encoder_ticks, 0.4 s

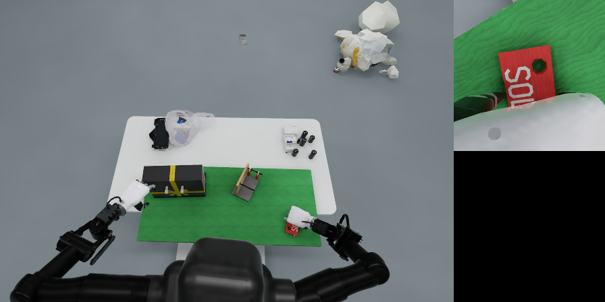R joints 52 -66 -17 80 -135 -29 15, 309 -352 44, -17 5 -98, 46 89 -3, 68, tips -57 100 189, -60 186 202, -63 120 151, -83 124 141, -103 129 132. L joints -12 85 -43 -111 97 17 -5, 351 311 252, 10 -43 -90, 88 -38 28, 59, tips 35 102 188, 37 193 197, 43 126 147, 64 131 139, 85 135 132. Camera 34 -18 1286, 47 1 -88, 4 -100 1
2637,1303,1854,2954,516,1713,2214,68,-57,100,189,-60,186,202,-63,120,151,-83,124,141,-103,129,132,1906,3020,1559,781,3157,2237,1993,59,35,102,188,37,193,197,43,126,147,64,131,139,85,135,132

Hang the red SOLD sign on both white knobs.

2628,1312,1851,2944,513,1704,2206,14,-57,102,189,-61,181,203,-63,120,151,-83,124,141,-103,129,132,1906,3020,1559,781,3157,2237,1993,64,35,103,188,37,193,197,43,126,146,64,131,139,85,135,132
